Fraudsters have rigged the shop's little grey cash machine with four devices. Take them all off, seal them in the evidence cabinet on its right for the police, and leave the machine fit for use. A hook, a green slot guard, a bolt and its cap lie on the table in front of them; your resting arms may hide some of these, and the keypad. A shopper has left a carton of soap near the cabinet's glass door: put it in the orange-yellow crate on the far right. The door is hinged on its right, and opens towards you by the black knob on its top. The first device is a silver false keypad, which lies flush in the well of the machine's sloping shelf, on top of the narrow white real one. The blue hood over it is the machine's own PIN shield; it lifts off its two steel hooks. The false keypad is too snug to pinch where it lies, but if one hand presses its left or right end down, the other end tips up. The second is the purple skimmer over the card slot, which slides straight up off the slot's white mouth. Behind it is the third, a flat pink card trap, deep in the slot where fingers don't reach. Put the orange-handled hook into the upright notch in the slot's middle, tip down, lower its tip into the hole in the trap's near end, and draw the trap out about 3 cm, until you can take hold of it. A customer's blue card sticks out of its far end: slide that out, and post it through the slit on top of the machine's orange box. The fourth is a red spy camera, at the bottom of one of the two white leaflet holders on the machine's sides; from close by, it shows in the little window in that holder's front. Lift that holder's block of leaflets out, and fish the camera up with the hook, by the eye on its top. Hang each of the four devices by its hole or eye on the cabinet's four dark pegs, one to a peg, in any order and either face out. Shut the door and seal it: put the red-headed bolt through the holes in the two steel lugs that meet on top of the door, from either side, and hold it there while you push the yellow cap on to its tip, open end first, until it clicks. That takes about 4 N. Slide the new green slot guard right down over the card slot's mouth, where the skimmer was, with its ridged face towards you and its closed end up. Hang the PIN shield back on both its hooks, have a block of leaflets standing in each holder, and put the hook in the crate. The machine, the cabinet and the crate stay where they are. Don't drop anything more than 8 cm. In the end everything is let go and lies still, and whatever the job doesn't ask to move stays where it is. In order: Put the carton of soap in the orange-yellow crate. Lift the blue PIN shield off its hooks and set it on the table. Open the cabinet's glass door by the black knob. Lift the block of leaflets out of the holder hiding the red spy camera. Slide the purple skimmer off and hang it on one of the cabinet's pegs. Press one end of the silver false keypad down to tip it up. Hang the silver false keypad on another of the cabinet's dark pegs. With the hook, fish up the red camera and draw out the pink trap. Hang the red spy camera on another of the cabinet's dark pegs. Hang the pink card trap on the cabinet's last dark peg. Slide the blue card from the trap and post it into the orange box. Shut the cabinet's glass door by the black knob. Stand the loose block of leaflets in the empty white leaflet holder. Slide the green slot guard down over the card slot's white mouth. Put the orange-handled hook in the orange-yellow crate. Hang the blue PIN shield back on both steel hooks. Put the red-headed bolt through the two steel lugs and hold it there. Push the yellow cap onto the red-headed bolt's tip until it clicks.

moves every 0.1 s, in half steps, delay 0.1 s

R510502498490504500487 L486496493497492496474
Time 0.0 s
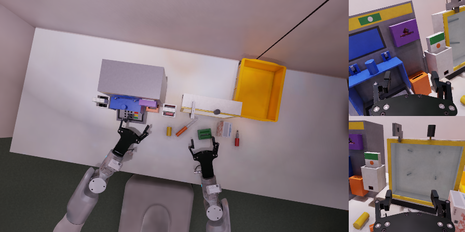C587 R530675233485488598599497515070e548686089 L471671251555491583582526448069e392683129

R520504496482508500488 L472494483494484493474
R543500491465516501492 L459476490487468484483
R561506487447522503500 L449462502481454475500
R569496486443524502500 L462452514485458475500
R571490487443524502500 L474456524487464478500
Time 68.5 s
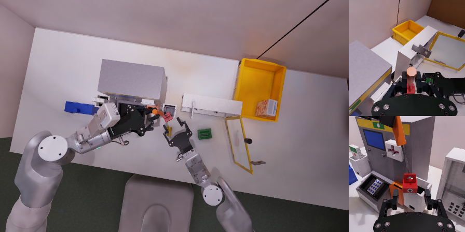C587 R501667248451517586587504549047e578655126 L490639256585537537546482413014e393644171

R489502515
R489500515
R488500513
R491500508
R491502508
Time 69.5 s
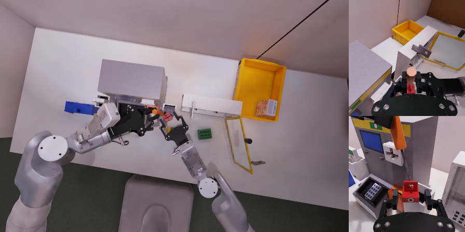C587 R498668253451517586587504549047e574655130 L490639256585537537546482413014e393644171

hold
hold
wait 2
R500500500500498500470
R500500500500498500470
R502500502500500500480
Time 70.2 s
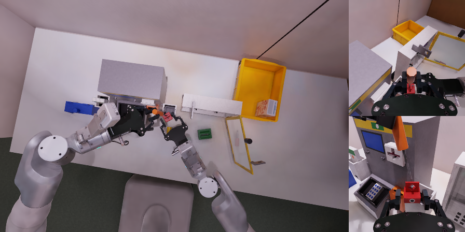C587 R497667253451517585587504550038e574655130 L490639256585537537546482413014e393644171

R500500500500500500491
R500500500500500500491
R500500500500500500491
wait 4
R503494495
R506488491
R512486481
R515486474
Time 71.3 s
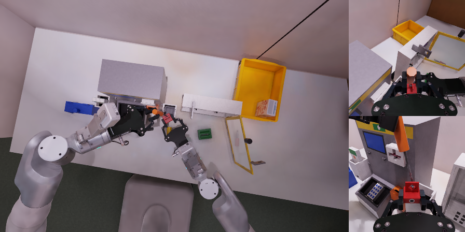C587 R497666252450517585587504550027e576655129 L490639256585537537546482413014e393644171

R527486462500508500490
R537482453500514500490
R551486463498536498490
R565488478497558496490
R557488480499560496490
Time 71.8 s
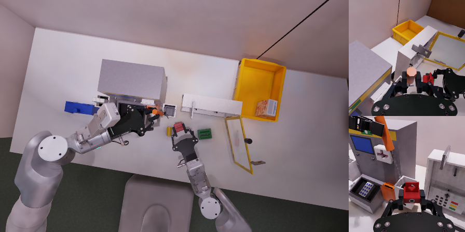C587 R509662244471518594596502529027e580656122 L490639256585537537546482413014e392644171

R550488484500558498490
R541494502500546498490e443542522 L492500491
R528498519500534500490e442536526 L486500482
R519506525498520500490 L472504463511502504490
R503506524 L462508445520504506490
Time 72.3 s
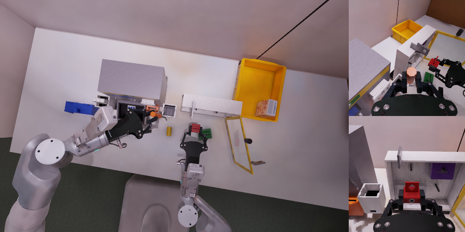C587 R522661244514519597599499486027e570664126 L488639253585536538545484412014e389645169

R503500514 L468520454542508514490
R499498504 L479526468563510520490
L487534468566512521490
L487536468564512521490
L488536470566512521490
